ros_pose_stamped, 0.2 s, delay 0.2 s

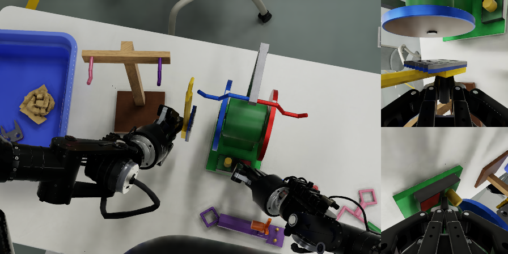R 382 0 46, 52 59 -62, -15 77 62, 0. L 411 147 132, 68 -24 -69, -71 2 -71, 17. Camera 78 32 1034, 35 9 -93, 25 -97 0
right_pose: {position: {x: 0.3819, y: 0.0001, z: 0.0462}, orientation: {x: 0.022, y: 0.899, z: 0.336, w: 0.280}}
right_gripper: {position: 0.0000}
left_pose: {position: {x: 0.4109, y: 0.1472, z: 0.1318}, orientation: {x: -0.609, y: 0.689, z: -0.343, w: 0.193}}
left_gripper: {position: 0.0175}

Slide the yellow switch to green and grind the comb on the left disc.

right_pose: {position: {x: 0.3809, y: 0.0059, z: 0.0494}, orientation: {x: 0.018, y: 0.897, z: 0.343, w: 0.279}}
right_gripper: {position: 0.0002}
left_pose: {position: {x: 0.4112, y: 0.1384, z: 0.1293}, orientation: {x: -0.609, y: 0.689, z: -0.343, w: 0.193}}
left_gripper: {position: 0.0000}
